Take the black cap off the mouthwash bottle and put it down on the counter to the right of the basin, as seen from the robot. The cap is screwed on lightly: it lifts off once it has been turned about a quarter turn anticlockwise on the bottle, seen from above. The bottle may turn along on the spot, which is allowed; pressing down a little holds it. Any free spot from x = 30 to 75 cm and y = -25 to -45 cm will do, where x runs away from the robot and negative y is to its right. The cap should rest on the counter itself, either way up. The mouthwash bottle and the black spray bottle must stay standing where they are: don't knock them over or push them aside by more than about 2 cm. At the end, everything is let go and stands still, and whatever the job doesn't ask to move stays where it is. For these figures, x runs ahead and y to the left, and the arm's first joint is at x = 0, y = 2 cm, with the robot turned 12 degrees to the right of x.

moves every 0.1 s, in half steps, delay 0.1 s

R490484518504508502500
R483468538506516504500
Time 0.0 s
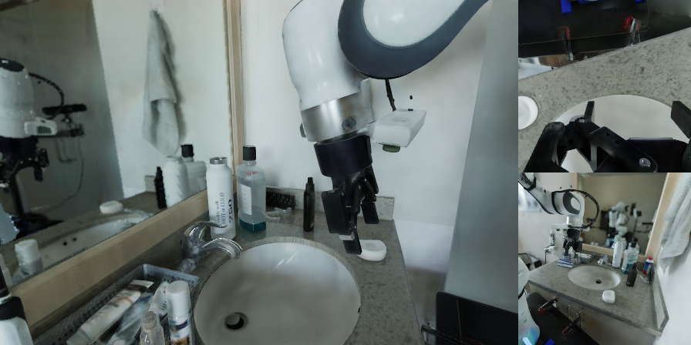C514 R541552340528596493439512421088e626446301

R464438577512530506500
R450414611518542508500
R443404633520550508500
R439404643520554506500
R437412647518556504500
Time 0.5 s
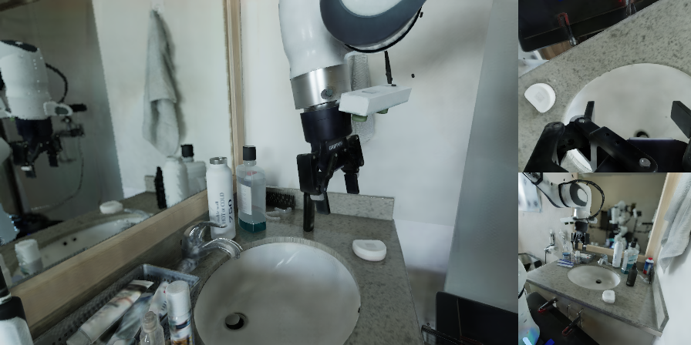C514 R533541355519598497424513436088e623446302

R435418649518556504500
R431428651518556504494
R429434653516556504494
R427442655516556504494
R427448659516556504500
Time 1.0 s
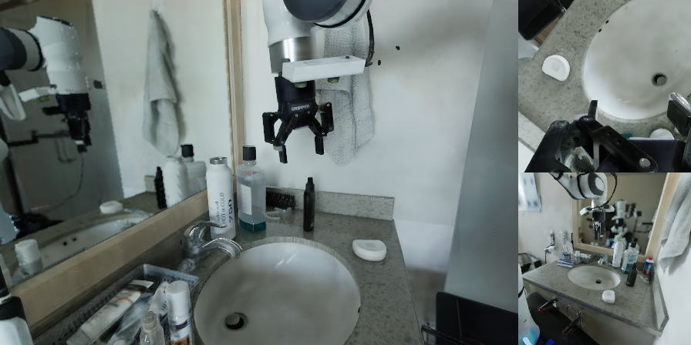C514 R520526382511599504406512467081e612446311

R425454662518558504500
R423460664518558504500
R421466664518558504500
R421472666516556506500
R421478668516556506495
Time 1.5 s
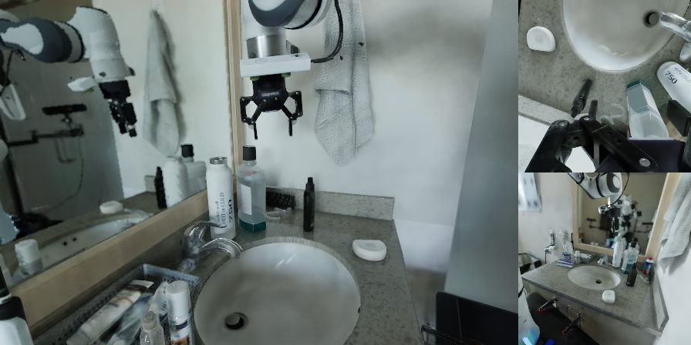C514 R507519410508599514400507502081e597450327

R421482670516556506495
R433488647514550504495
R440494623512542504500
R460496579508528502500
R477494542504516498500
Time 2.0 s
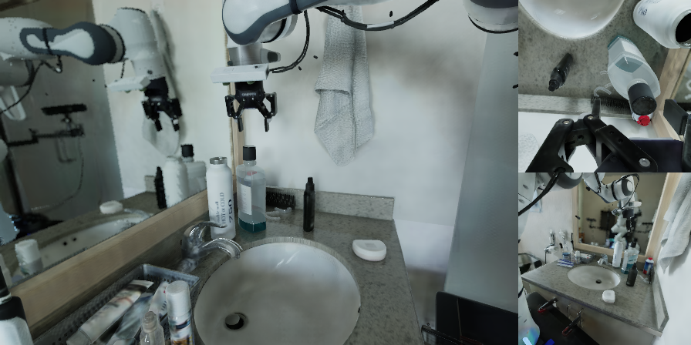C514 R495517437507597521405500531075e582462343

R490490518502510496500
R500486506502506496500
R504486500502506496500
R506490498500504496500
R504494498
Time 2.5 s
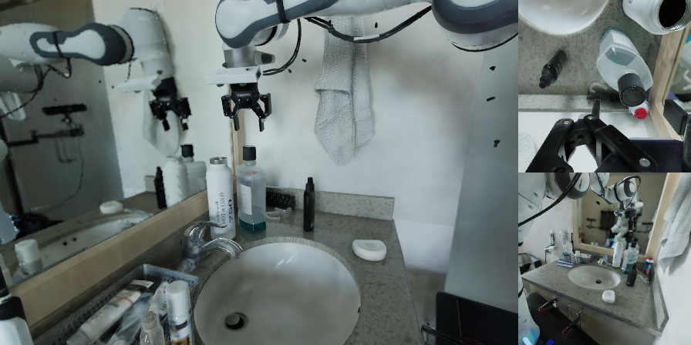C514 R492516441508597522407499536075e577466347

hold
R502502504
R502504502
hold
hold
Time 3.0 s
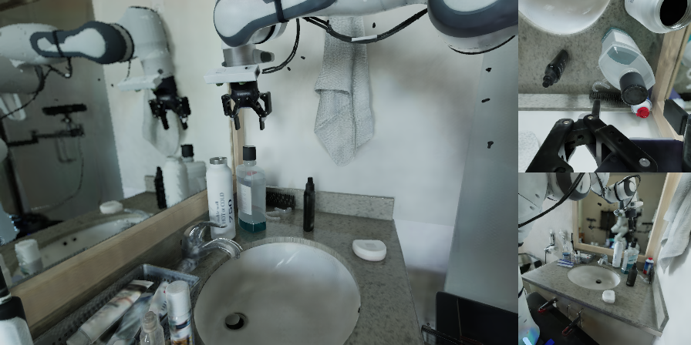C514 R493516441509597522407501537075e576467347

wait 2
R492522510
R484548524
R483582534
R481606544
R485600542
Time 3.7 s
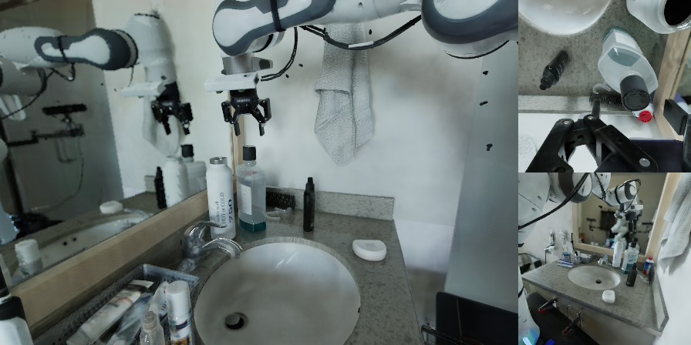C514 R492522442511597521407502537075e575469348

R493586532
R498552520502500504492
R500522510502500506492
R502506506502500506488
R502500504502500506495
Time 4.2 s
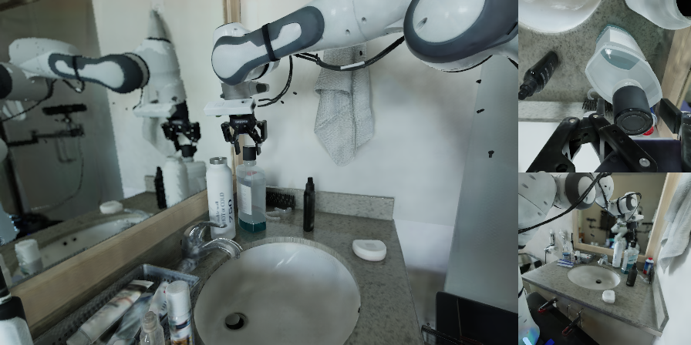C514 R491535447512597521407503537066e572473351

R502502502502500506490
R504502502502500506495
R506504500500500504489
R508504494500500502494
R504504492498498500460
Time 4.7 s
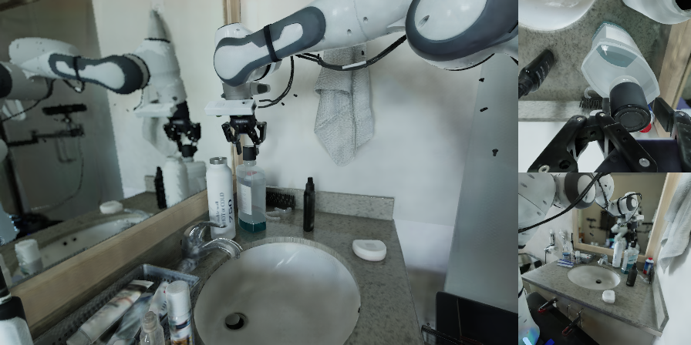C514 R490535448510597522407501537053e573473351

R500502490498498500460
R498502494500500500460
R498504498500500500460
R500506502500500500460
R500506502500500500460
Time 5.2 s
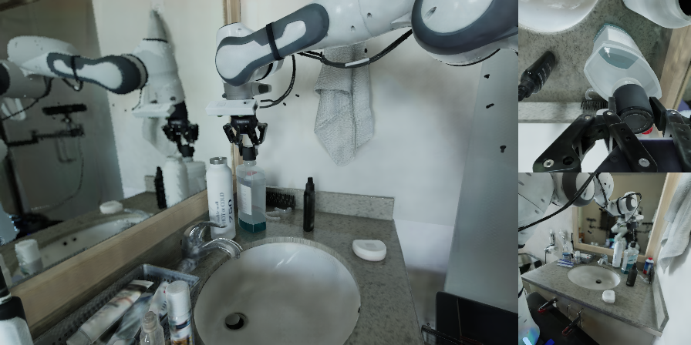C514 R491535447509597522407500537043e574471351

R500506502500500500460
R500506502
R500506502
R500506502
R498506502
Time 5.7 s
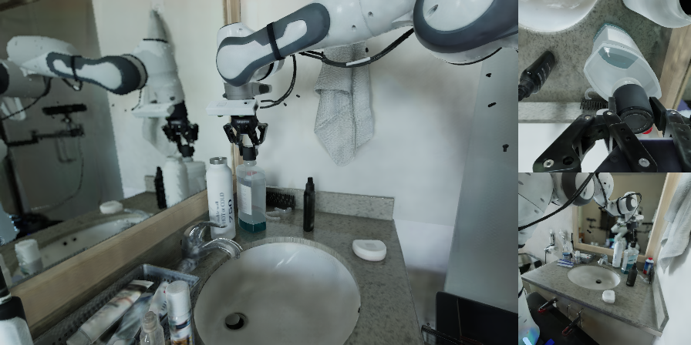C514 R491535447509597522407500536043e575471350

R498506502
R498506502
R498506502
R498506502
R498506502
R498506502
R500506502
R500506502
R498506502498486498490
R498506502498474498490
R500506502498452500490
R500506500500436500490
R502506498500424500490
R504506494500420500490
R506506492498418500490
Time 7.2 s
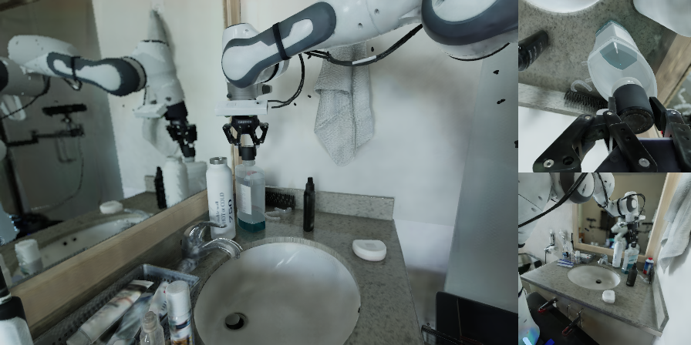C514 R490535448503597524400501507043e578469350

R506506490498418500490
R506506488496418502490
R506506488496418502490
R506506488496418502490
R506506488496418502490
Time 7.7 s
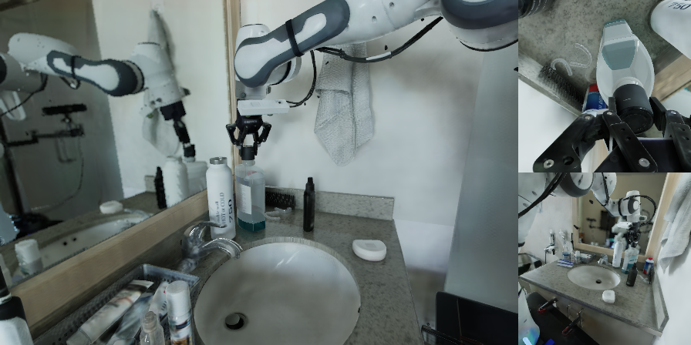C514 R490535448491597523409501459043e583465350

R506506488498418500490
R506506488498418500490
R504506488498422500490
R504506488496428502490
R504506490496440502490
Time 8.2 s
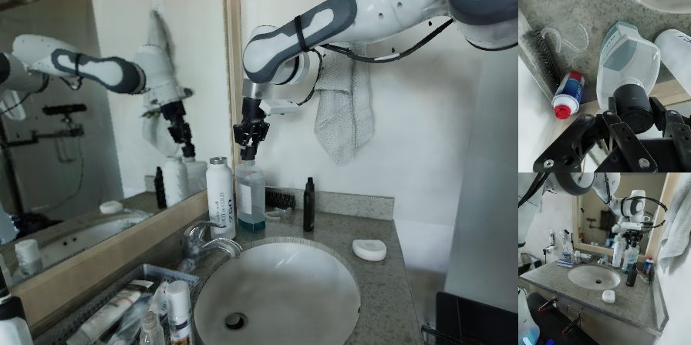C514 R490535448482597516438502422043e587464352

R504506492496452502490
R502506492496466500490
R502506492496478500490
R502498492496486500490
R504490494494488500490
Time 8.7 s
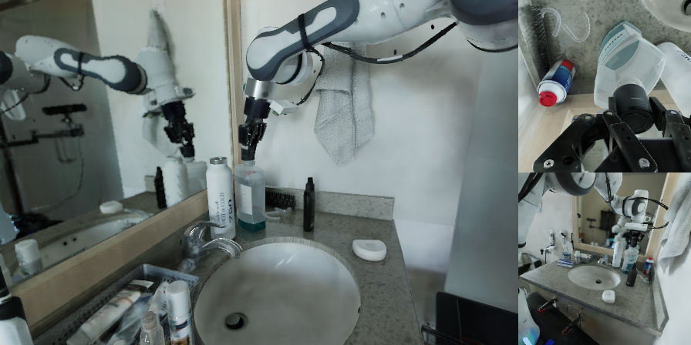C514 R490535447479597513456502410043e588464353

R504472494494490500490
R504454496494492500490
R504430498496492500490
R502412500496494502490
R504410500498494502490
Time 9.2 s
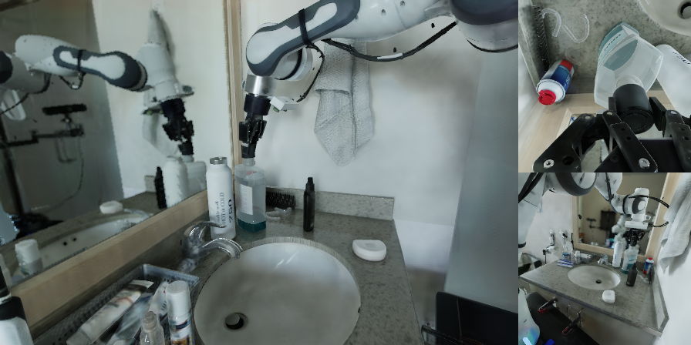C514 R490532447479597511457501410043e589464353

R508416498498494502490
R508438496498494502490
R506456494496494500490
R504468494496492500490
R502472496496492502490
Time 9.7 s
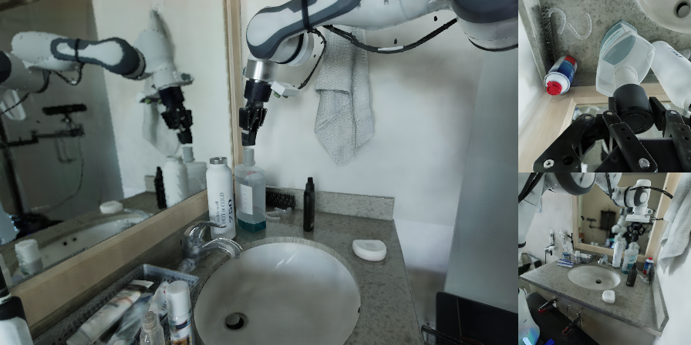C514 R491524447480597511457501410043e589464353

R500474498498492502490
R500474498498494502490
R500478500
R502484502
R502494502
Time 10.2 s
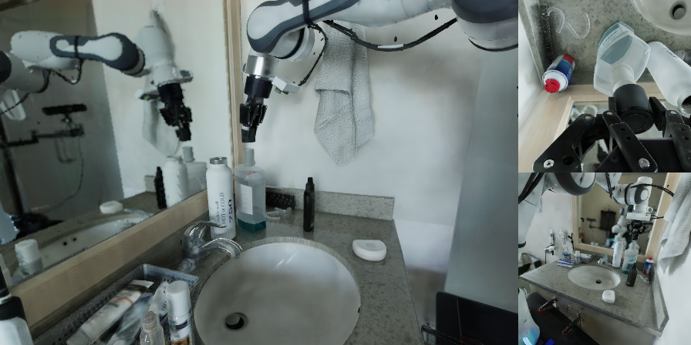C514 R491521446479597510459500409043e589464353

hold
R498504500
R498504500
R498504500
R498502500
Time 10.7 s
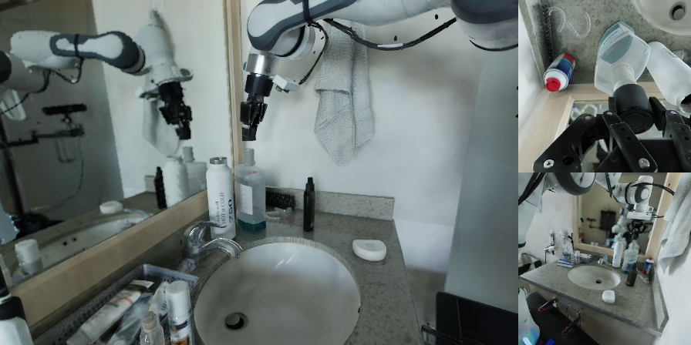C514 R491520446479597509460500408043e589464352

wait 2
R524500492500506500490
R548496481500512500490
R593496462500522500490
R635494445502532500490
R667498435504540502490
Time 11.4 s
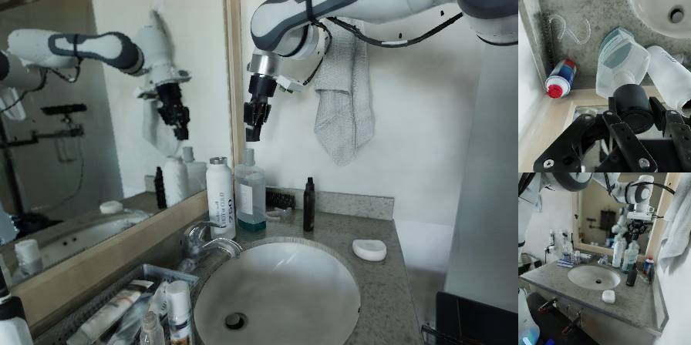C514 R496520445479597509456499410043e591461349

R685506428504544500490
R693526426504546500490
R691542428506546500490
R681564436506546500490
R673580443506546502490
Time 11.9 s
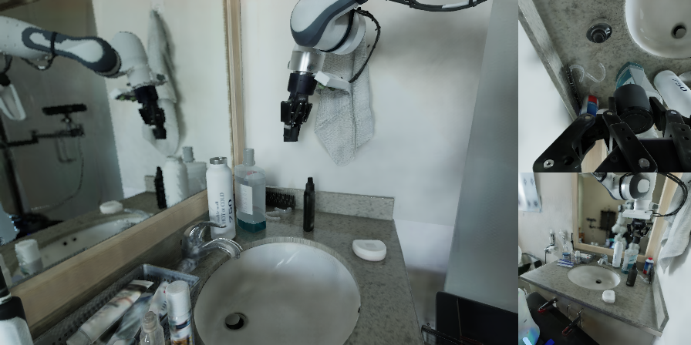C514 R529523438483598513435499424043e605449330

R657600451506538502490
R645614457506532502490
R625630463506522502490
R609640470508514502490
R588648478508506502490
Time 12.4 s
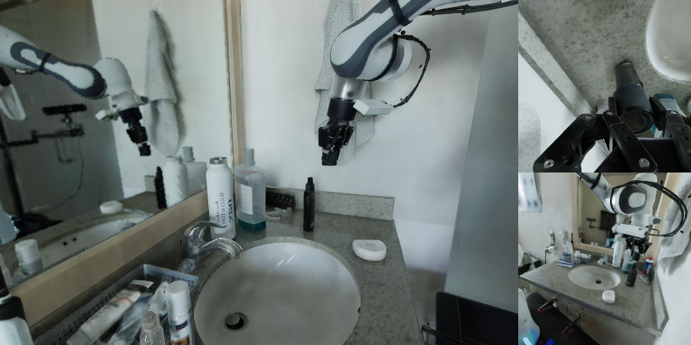C514 R552541433485598515423498437043e612446319

R574654483508502500490
R554650491506500500490
R538646497506498500490
R524632504506498500490
R516618506506498500490
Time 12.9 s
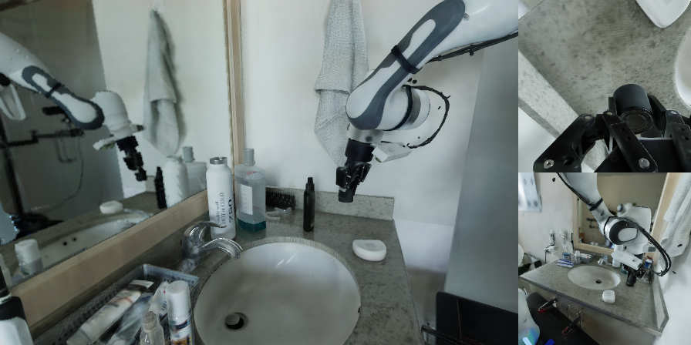C514 R564568431486598516421499439043e611447325

R510600506
R506586506
R504568506506498502490
R502556504506498502490
R500542504506498502490
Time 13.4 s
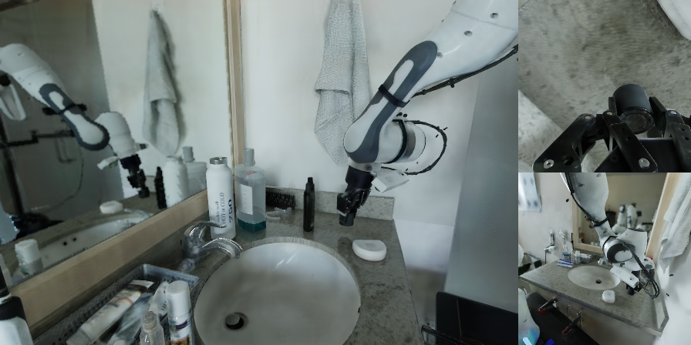C514 R565587432486598516421499439043e607451337

R500532502506498500490
R498524502506498500490
R498518502506498502490
R496512502506496502490
R496508500506496502490
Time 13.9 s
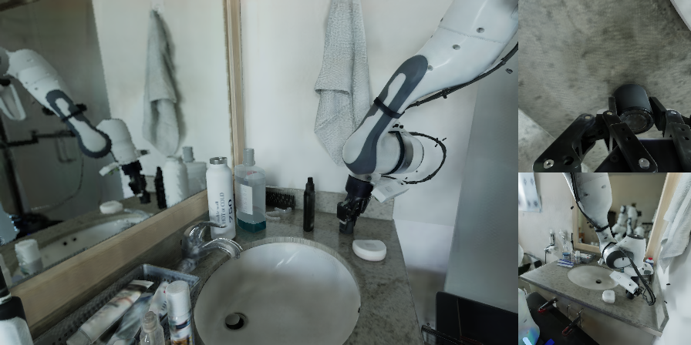C514 R566592432486598517421499439043e606453341

R496506500
R496506500
R496506500
R496506500
R496506500
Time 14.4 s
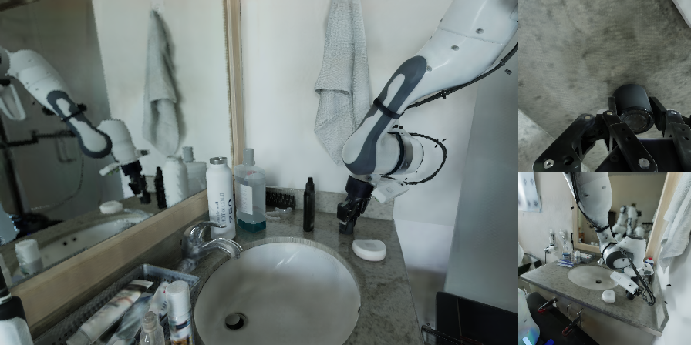C514 R566592432486598517421499438043e606453341

R498506498
R500504496
R500504496
R500504498500500500525
R500502500500500500525
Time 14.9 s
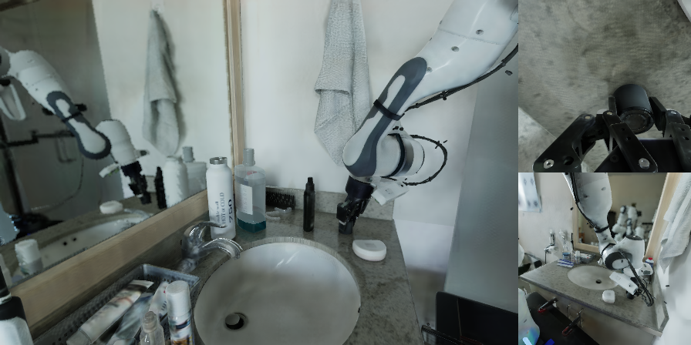C514 R565592433485597519422500438043e606453342

R500502500500500500525
R500498500500500500519
R502488500500500500510
R504478498
R508452494500500500506
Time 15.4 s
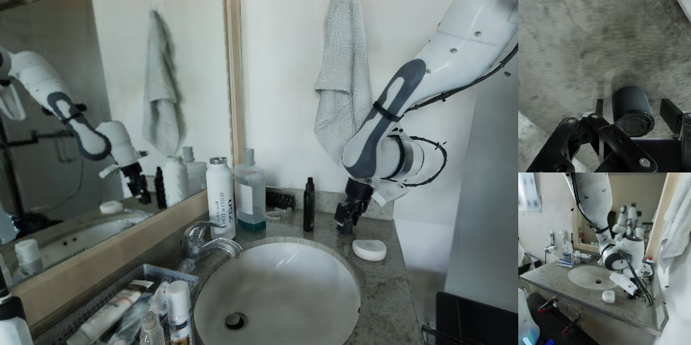C514 R565593432485597519422500438068e606453342

R512426488500500500506
R518394480500500500514
R523374470498500498509
R527376463496500498512
R531390459
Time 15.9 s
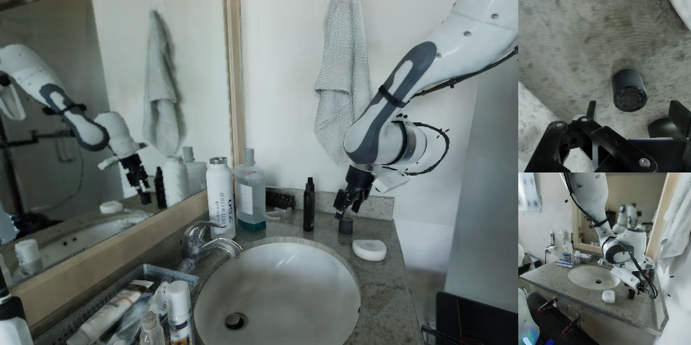C514 R565582433484597520422500437084e608450335

R529426461
R527456467496502496500
R523480474496502494500
R522490478496502494500
R520492482496502494500
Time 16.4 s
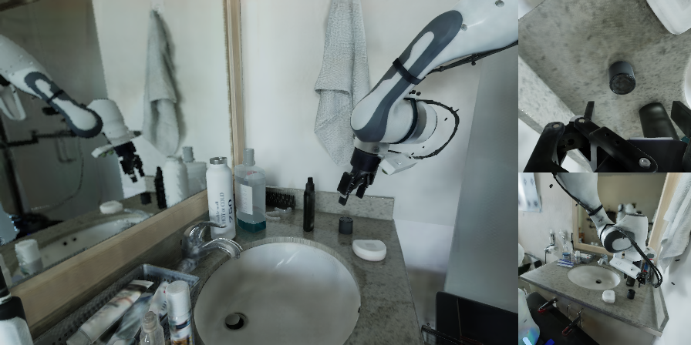C514 R566571430483596520422500437088e611447325

R520490484496502496500
R516488486
R512488490
R506490492
R500496496
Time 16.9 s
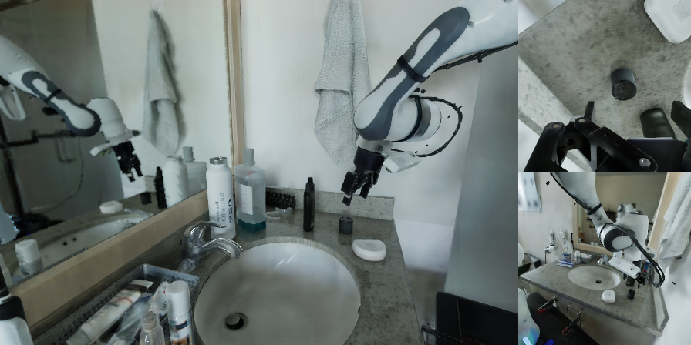C514 R569571429485597519422500437088e612447323

hold
R498504500
R496504502
R496504502
R496502504
R496502504
R496502504
R496502504
R496502504
R496502504
R496502504
R496502504
R496502504
R496500504
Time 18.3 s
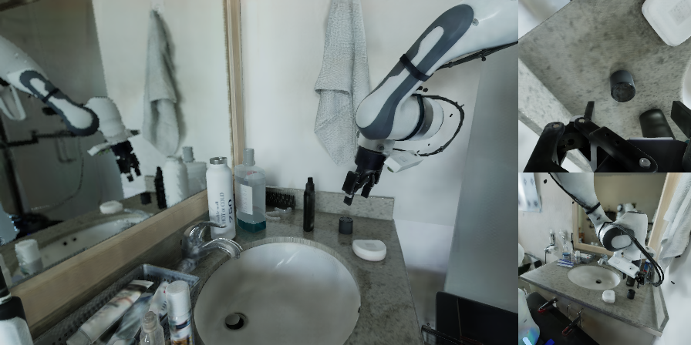C514 R569570428485597518422500438088e612446322

R496500504
R498498506
R498498504
hold
hold
hold
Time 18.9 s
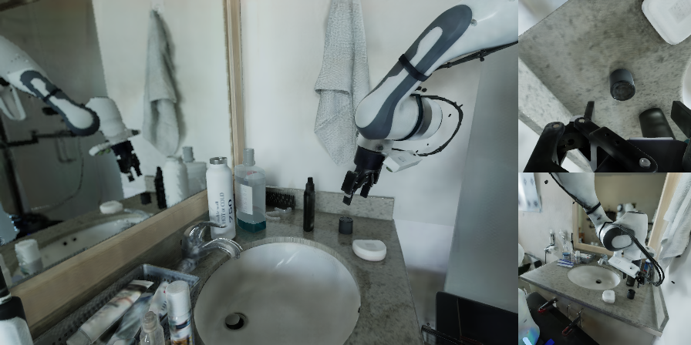C514 R569570428485597518422500438088e612446322

hold
hold
hold
hold
hold
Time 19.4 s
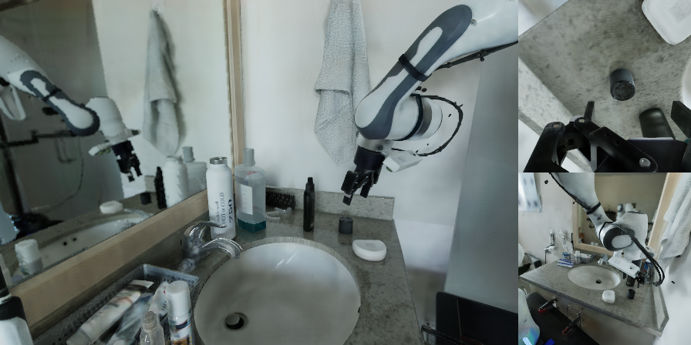C514 R569570428485597518422500438088e612446322

hold
hold
hold
hold
hold
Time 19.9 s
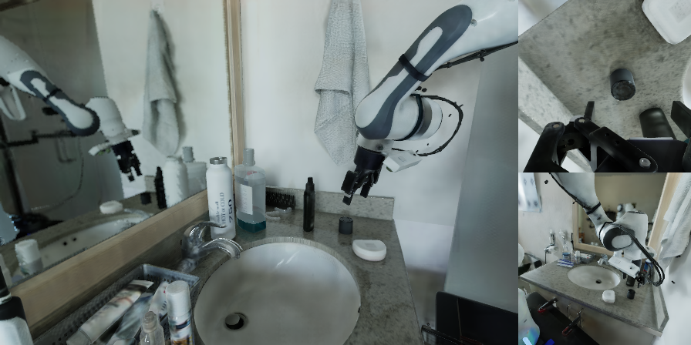C514 R569570428485597519422500438088e612446322

done
